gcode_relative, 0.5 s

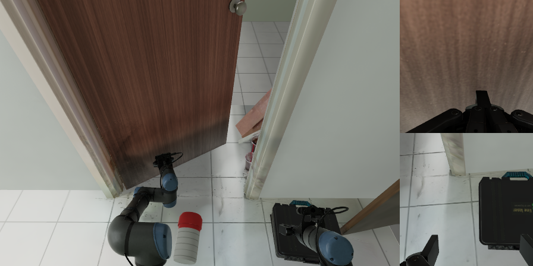R 373 -372 436, 51 1 -86, -2 -100 -2, 88. L 857 251 200, 84 32 -44, 36 -93 0, 0. Camera 11 -19 1373, 67 3 -74, 5 -100 0

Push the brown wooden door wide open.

T2 G91 G1 X8.4 Y3.6 Z-0.1 A-0.1 B-0.4 C1.7 S0.0
